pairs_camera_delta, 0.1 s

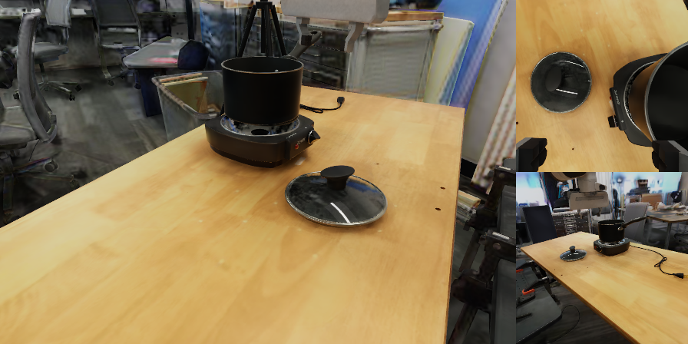R 115 -223 601, -6 90 43, -63 -37 68, 78. Camera 323, 1 -88 -47

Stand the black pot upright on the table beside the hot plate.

position x=-9 y=-37 z=+44 rotation rx=-2.0 ry=-4.9 rz=-1.5
